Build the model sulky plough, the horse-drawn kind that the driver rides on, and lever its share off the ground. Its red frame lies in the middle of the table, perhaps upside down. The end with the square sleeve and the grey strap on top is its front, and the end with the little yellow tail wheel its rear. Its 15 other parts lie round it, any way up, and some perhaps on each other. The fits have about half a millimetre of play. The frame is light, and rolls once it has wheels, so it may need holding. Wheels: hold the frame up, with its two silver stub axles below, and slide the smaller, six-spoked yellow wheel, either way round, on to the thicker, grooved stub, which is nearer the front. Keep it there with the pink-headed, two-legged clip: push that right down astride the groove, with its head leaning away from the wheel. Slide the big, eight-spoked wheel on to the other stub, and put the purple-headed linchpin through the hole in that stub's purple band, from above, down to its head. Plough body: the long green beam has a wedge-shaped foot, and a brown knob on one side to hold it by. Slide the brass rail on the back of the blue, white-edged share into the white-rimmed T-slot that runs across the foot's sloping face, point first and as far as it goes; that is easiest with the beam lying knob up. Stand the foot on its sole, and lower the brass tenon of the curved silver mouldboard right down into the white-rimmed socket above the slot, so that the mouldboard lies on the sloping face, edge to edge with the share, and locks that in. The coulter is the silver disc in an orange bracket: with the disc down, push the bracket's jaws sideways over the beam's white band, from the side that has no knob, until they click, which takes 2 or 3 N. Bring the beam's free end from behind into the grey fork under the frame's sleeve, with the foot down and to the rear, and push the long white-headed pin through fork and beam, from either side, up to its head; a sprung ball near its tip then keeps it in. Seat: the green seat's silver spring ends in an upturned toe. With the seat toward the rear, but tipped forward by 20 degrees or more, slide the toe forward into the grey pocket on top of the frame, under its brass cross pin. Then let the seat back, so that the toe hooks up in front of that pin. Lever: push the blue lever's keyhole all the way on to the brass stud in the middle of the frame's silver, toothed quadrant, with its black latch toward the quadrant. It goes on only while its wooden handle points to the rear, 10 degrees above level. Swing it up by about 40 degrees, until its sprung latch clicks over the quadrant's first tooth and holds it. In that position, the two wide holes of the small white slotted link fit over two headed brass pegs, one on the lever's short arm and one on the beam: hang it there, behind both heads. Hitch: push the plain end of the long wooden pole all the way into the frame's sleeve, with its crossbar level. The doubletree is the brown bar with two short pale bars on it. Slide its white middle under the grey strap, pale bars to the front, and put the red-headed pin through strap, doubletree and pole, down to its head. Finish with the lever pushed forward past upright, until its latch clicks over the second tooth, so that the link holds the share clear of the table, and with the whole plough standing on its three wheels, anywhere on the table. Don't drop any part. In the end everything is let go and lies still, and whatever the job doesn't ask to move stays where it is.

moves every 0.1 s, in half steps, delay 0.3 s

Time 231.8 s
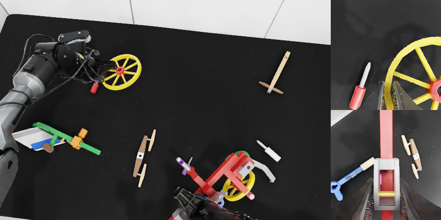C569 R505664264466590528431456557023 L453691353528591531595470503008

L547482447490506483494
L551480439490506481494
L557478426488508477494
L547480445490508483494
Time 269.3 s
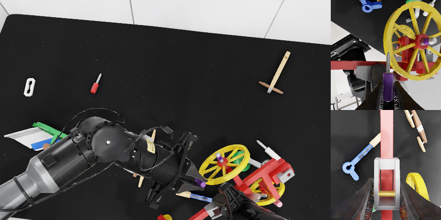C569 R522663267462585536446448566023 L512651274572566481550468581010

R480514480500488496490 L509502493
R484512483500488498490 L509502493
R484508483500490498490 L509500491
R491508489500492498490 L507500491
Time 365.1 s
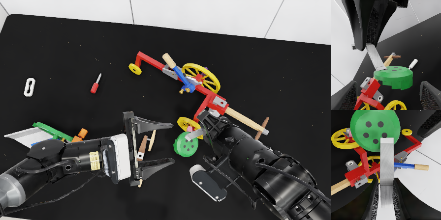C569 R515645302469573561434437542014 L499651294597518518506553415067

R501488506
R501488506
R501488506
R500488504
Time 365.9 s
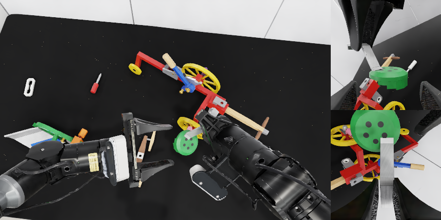C569 R515644302469572562433437539014 L498651293597517518506552415067

hold
L514504505
L527506508
L533508511498500498500
L527508514
L525506514
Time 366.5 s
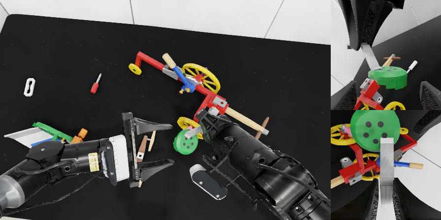C569 R515643303469572562433437539014 L498651293597517518507552415067

L523506512
L523506512
L517506510
L517506512
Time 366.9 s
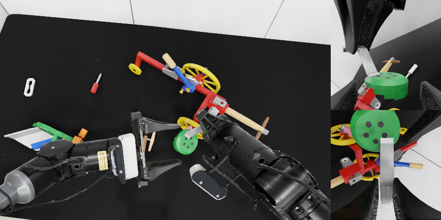C569 R515643303469572562433437539014 L503652294597515517507551414067

L519506512
L519506512
L515506509
L511504507
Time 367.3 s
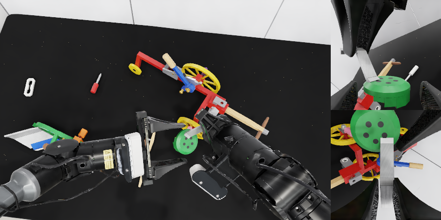C569 R515643303469572562433437539014 L505652294597515517507551414067

L507504507
L507504507
L505504508
L505504508
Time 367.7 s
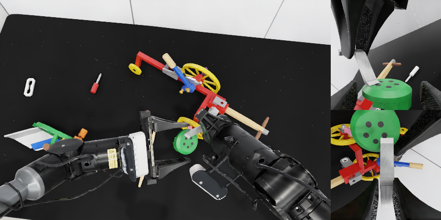C569 R515643303469572562433437539014 L507653295597515517507551414067

L505504506
L502502504
hold
hold
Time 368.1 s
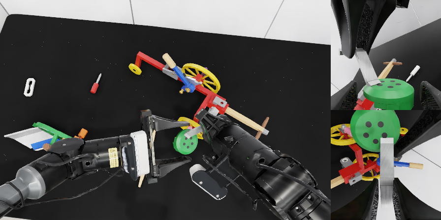C569 R515643303469572562433437539014 L507653295597516518507551414067

L500502500500500500460
L500502500500500500460
L500502498500500500460
L500500500500500500460
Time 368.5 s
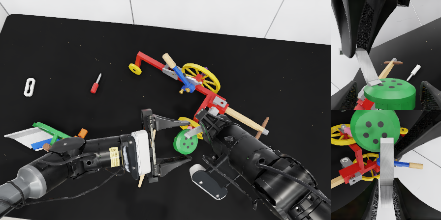C569 R515643303469571562433437539014 L508653296597516518507551415060

L500500500500500500460
L500500500500500500460
hold
hold
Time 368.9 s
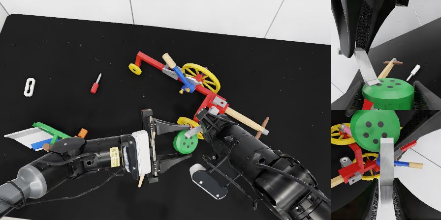C569 R515643303469571563433437539014 L508653296597516518507551415051

hold
hold
R500500500500500500514
R500502500500500500512
R500500500500500500509
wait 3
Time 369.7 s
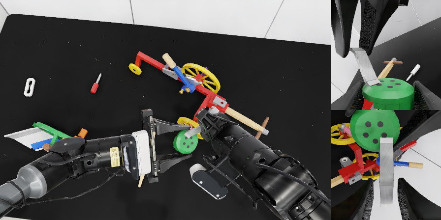C569 R515643303469571563433437539025 L508653296597517518507551415051

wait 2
R503494494
R507486487
R514474475
R519466464
R515476470
R510488483
R505500493
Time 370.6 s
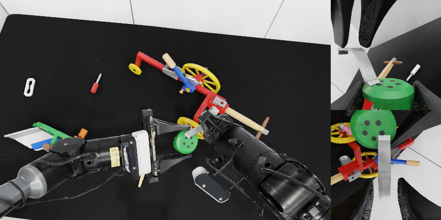C569 R516640301468570563434435538025 L508653296597517518507551415051

R504504496
R502504498
R502504498
hold
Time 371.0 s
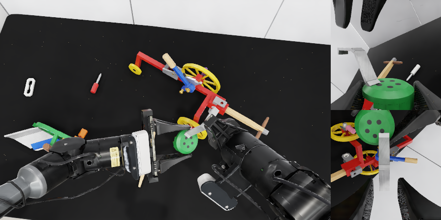C569 R517637298468570563434435538025 L508653296597517518507551415051

hold
hold
hold
R498504504496504504495 L495494531494488497490
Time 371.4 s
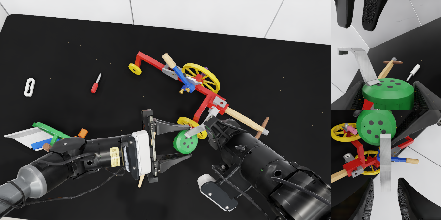C569 R517637298468571563433436538025 L508653296597517518507551415051

R497510508491508507500 L490488561487474495490
R497510508491508507500 L490488561486474495490
R495516511489510509500 L485490572481470494490
R495520513485510511500 L481490580479466492490
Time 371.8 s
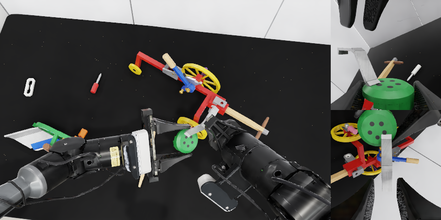C569 R517637298468571563434436539023 L508653296597516518507551414051

R497518510487510509500 L484492566483472494490
R495518511487510509500 L478492568481470494490
R495520513485512511500 L473492575479466492490
R497518512489508509500 L477494558483474494490
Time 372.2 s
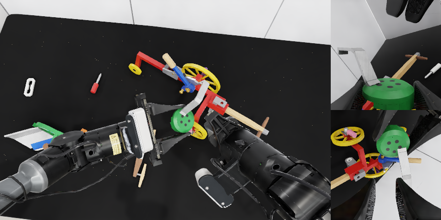C569 R516638299468572561439435545021 L506651308593515534525542413051

R495518511487510509500 L472494563481472492490
R495518513487510511500 L468494569477468488490
R494520517485514513500 L461494578473462486490
R494522517483514514500 L455494581470460485490
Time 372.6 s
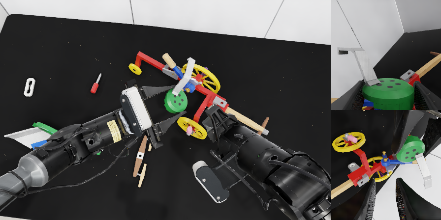C569 R516640300467574559444435551021 L503650317587516546539534414051

R494520519483514516500 L453496577470462483490
R494520519483514516500 L453498573470462483490
R496520516483514516500 L452500569470462481490
R496520516483514516500 L452502565470464481490
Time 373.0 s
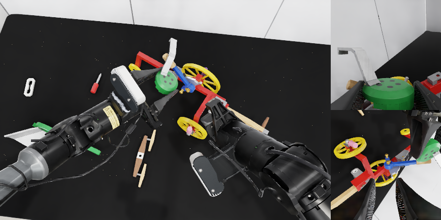C569 R515642302466576556452435559021 L497649330577518561558518421051

R496518518483516514500 L451504559470464479490
R494518519483516514500 L451506555470466479490
R496518518483516516500 L451506551470466479490
R498520518483514516500 L452508547470468477490
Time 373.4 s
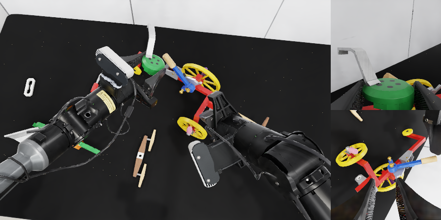C569 R515644304464577552462437567021 L489649341565522573575499434051

R498520518483514516500 L454510543468468477490
R496518518483514516500 L455510538468470475490
R496518518483516516500 L457510534470470475490
R498518518483516516500 L459512530469470473490
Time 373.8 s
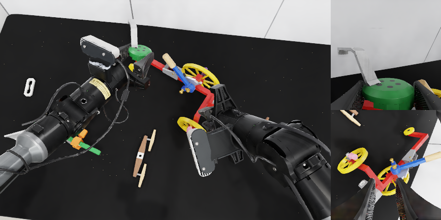C569 R514646307462579549472440575021 L482651348553529580585479451051

R498518518483516516500 L462512528470472475490
R498518518483514516500 L466512525470474475490
R498518520485514515500 L470512521470474475490
R500518520485516515500 L471512517469474471490
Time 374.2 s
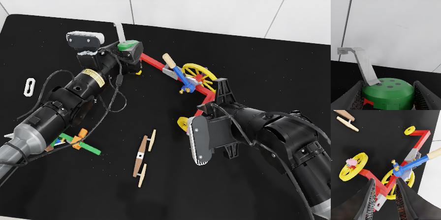C569 R513648310460579546483444581021 L475653353544537582587458472051

R500516520485516515500 L473512515469474471490
R500514522485516515500 L477512512469476471490
R498514522485516515500 L481512510469478471490
R500514522485516515500 L483510508469480471490
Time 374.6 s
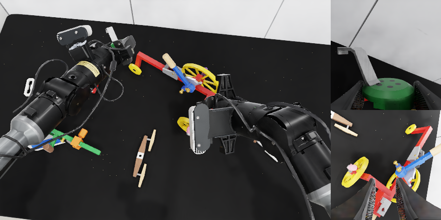C569 R513650312458580543493449586021 L471655356538545581581442494051

R500516522483516516500 L488508505469480469490
R502516522483516516500 L490506503469482469490
R502516522483516516500 L496504500469482467490
R502514520485516515500 L498502500471484467490
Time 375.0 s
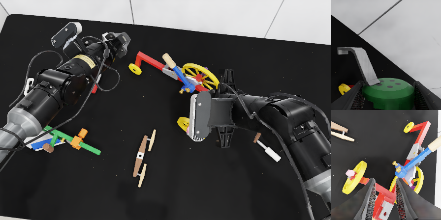C569 R513651315455579542504455589021 L468657358536553577570430516051

R502514522486514517500 L502500498471484465490
R502514522486514517500 L506498497471486465490
R502514524486516517500 L510494495469488465490
R504514522485516515500 L512490495469490465490
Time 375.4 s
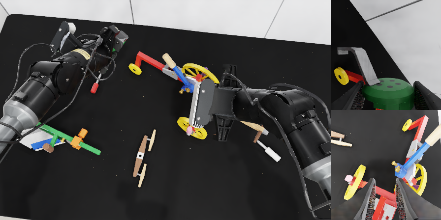C569 R513653318453579540515462591021 L468658357539559571553423535051

R504514524485516515500 L513486493468490463490
R506512524486516517500 L515484491470492463490
R506512524486516517500 L519480490470494463490
R506512524486516517500 L521476490470494463490
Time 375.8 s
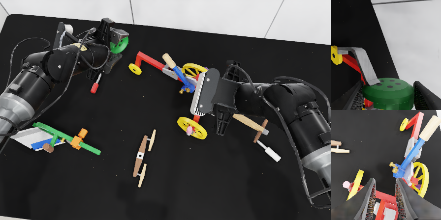C569 R514654322450577539525470592021 L470657357546562563533422553051

R506512524486516517500 L523470488470496461490
R506512524486516517500 L523466486470498461490
R506512524488516517500 L528476493472500460490
R508512523488516517500 L532488501474502458490
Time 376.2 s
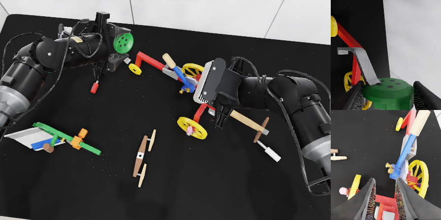C569 R514656325447576538535478591021 L473654355557561555514427567051

R508510523487514515500 L531498507476502460490
R508508523489512513500 L525502510481502466490
R508508519491510511500 L519500510487502473490
R505508512493508509500 L513496507492504483490
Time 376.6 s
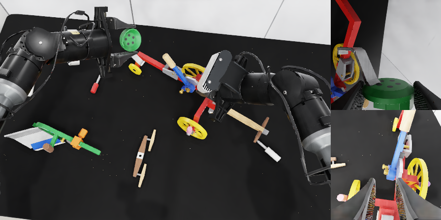C569 R515657328444574538543487589021 L478651354570555547497437578051

R505508512493508509500 L511494507494502482490
R505508514493508509500 L511492509494502480490
R507508515493508511500 L511492511494502478490
R507508515493508511500 L511494511492502479490
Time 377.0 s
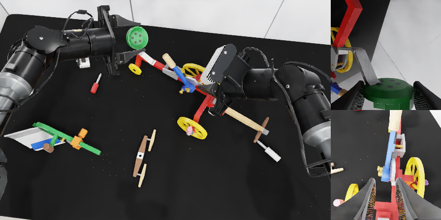C569 R516658331442572538548493587021 L481652357577547543487445583051

R505506512495506509500 L507494507497502484490
R505506508496504504500 L502494502499502492490
R502504504 L500494500
R502504504 L500494498
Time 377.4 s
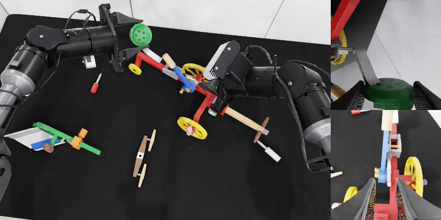C569 R517658333441571538552497586021 L483652359581541542481452585051

R502504504 L498496498
R502504504 L498496498
R502504504 L500496498
R502504502
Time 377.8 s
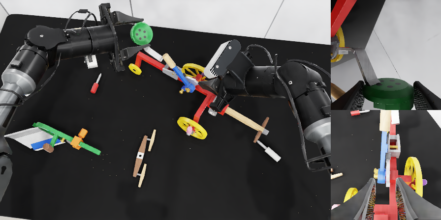C569 R517658333441571538552498585021 L484651359582539542479452585051

hold
hold
hold
R492516505
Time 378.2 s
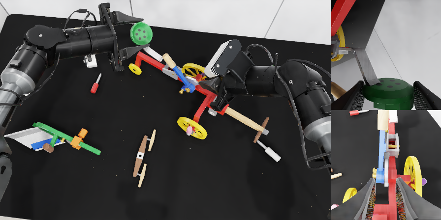C569 R517659333441571538553499585021 L483651359583539541480452585051

R485528511
R481534514
R485526511
R483522508
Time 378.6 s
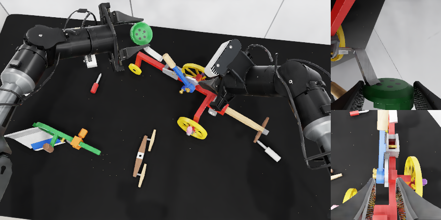C569 R517660334440571538553500585021 L483651359583539541480452585051

R483520508
R483520508
R486520505
R486516505
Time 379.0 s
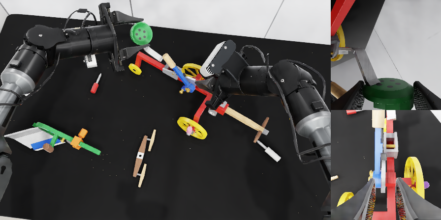C569 R515663336440571538554500584021 L483651359583539541480452585051

R484514505
R482516506
R486512505
R490506503
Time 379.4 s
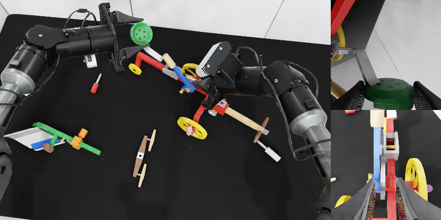C569 R514666337440571538554500584021 L483651359583539541480452585051

R494502503
R494500503
R494500503
R494500501
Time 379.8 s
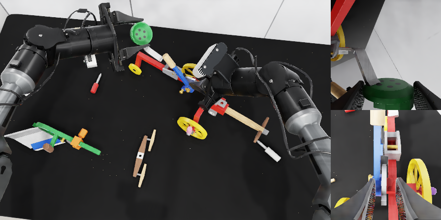C569 R512668337440571537554501584021 L483651359583539541480452585051

R494500501
hold
hold
hold
hold
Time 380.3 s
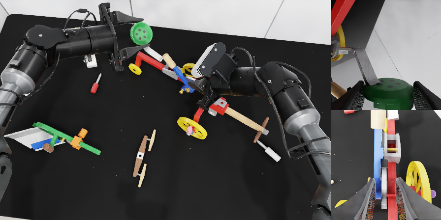C569 R511668338440571538554500584021 L483651359583539541480452585051

R502502498498500502479
R502502498498500502479
R502500500500500500494
hold
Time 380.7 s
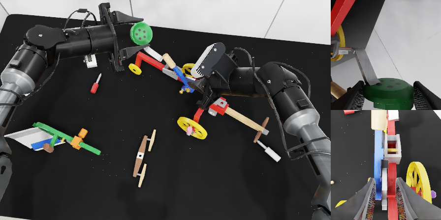C569 R511668338440571538553499585014 L483651359583539541480452585051

hold
hold
hold
hold
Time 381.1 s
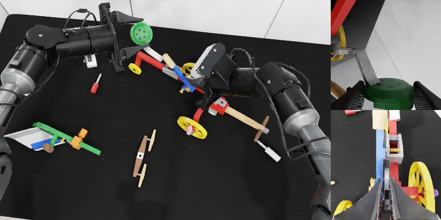C569 R511668337440570538553500585005 L483651359583539541480452585051

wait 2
L504502500
L508504499
L510506497
L510508497
L512510495
L512514495
L510514495
L508512495
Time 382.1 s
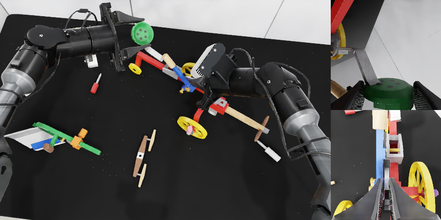C569 R511668337440570538553500585005 L484651358583538541481452585051

L506510497
L504508498
L502506500
L500506500
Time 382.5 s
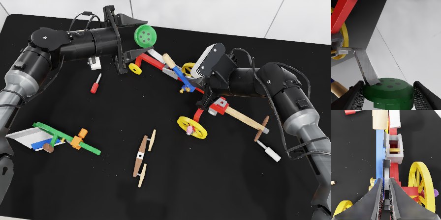C569 R511668337440570538553500585005 L486652357583538540481452586051

L500506500
L500506500
L500504500
hold
hold
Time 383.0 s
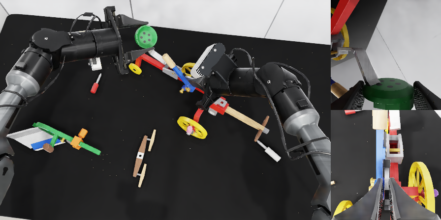C569 R511668337440570538553500585005 L486652357583538540481452586051

hold
hold
hold
hold
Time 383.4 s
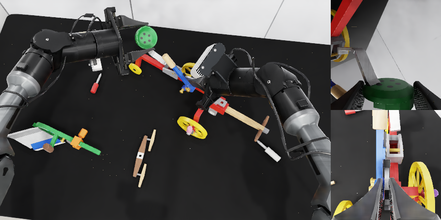C569 R511668337440570538553500585005 L486653357583539541480452586051

hold
L504500498
L506500495
L504498496
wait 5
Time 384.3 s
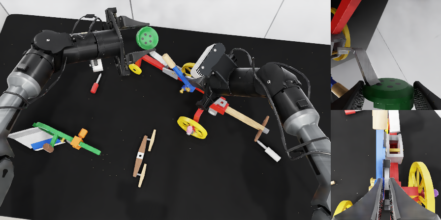C569 R511668337440570538553500585005 L487652357583539541481452585051

L500502500
L502504500
L504506498
L506506497
L506506497
L506504497
L504504496
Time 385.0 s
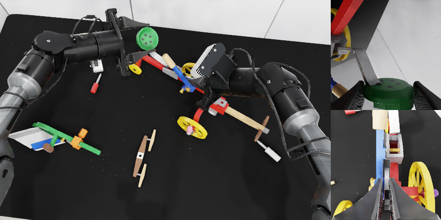C569 R511668337440570538553500585005 L487653357583539541480452586051

L504506496
L501504494
L499502494
L502502496498500500490
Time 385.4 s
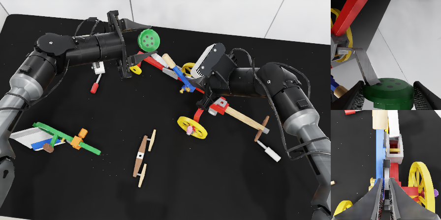C569 R511668337440570538553500585005 L488654356583539541480452586051

L502500498496500502490
L504502502492500505490
L504502504491500507490
L507502505491502507490
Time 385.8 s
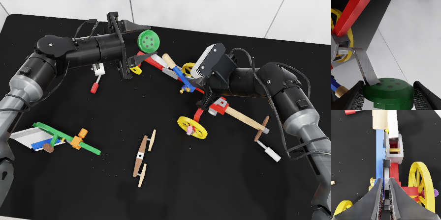C569 R511668337440570538553500585005 L488654356582539541479452585051

L507506505491502507490
L508510503489504507490
L508510501489504507490
L508510501487504507490
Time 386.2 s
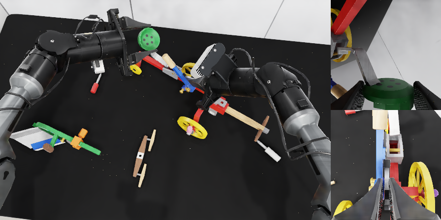C569 R511668337440571538553500585005 L488653357581542541479455587051

L508510501487504509490
L508510501487504509490
L508512501489504509490
L510514499489504507490
